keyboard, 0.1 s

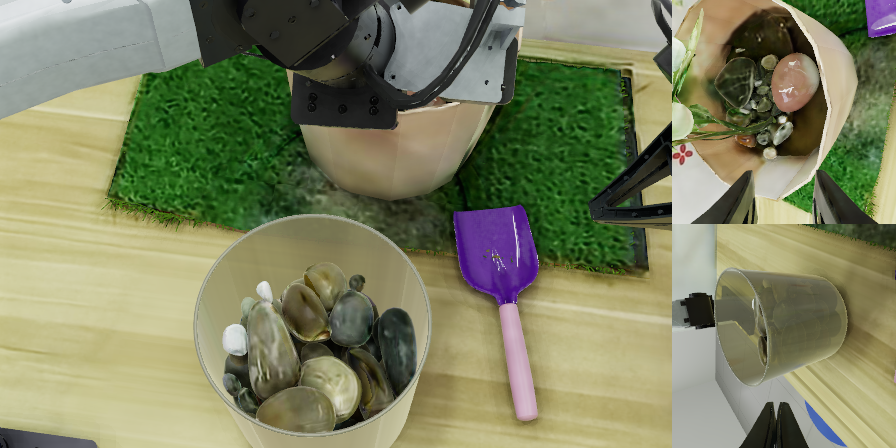R 184 517 291, -81 59 -2, 59 80 10, 4. L 28 494 394, 23 83 51, -7 54 -84, 30. Camera 740, 0 88 47, 100 0 0

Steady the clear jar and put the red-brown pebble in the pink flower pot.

L> a1 r6 s3 l1 x1
